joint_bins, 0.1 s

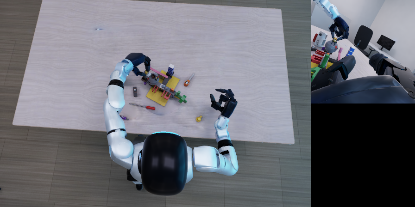R joints 1 -43 10 6 27 -37 -34, 280 -230 190, 63 77 13, 63 -60 50, 23, tips -17 74 127, -15 104 125, -51 51 53. L joints -84 34 -99 71 -43 -22 -17, 394 88 128, -31 -41 -86, 85 -52 -6, 16, tips 1 71 125, 2 94 130, 43 43 56. Camera 31 27 996, 23 1 -97, 3 -100 0

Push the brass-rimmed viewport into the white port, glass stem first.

128 128 128 128 128 128 128 72 128 128 128 128 128 128 128 128 128 128 126 128 133 127 126 126 0 128 128 128 128 128 128 128 128 128
